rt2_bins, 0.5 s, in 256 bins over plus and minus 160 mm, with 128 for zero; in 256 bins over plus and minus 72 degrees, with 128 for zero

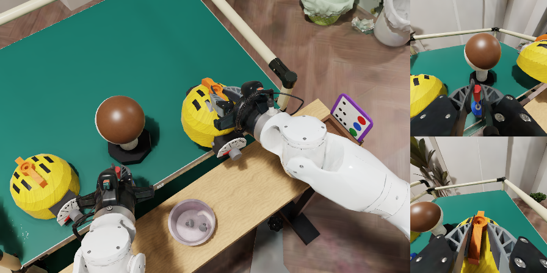R 537 -184 181, 91 11 -40, 5 -98 -17, 30. L 509 86 132, 76 -35 -54, -41 -91 0, 13. Camera 141 101 964, 36 -23 -90, -54 -84 0

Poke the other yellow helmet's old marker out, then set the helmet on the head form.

0 128 128 128 128 128 128 255 128 128 123 128 128 128 255
